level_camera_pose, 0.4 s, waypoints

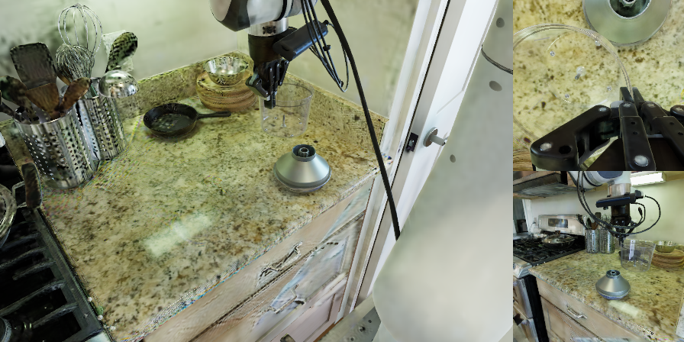R 30 402 747, 7 100 6, -60 9 -79, 5. Camera 580, 0 63 78, 100 0 0
R508600437507600506440509421005

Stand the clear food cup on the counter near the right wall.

R522616453508599509440512421000
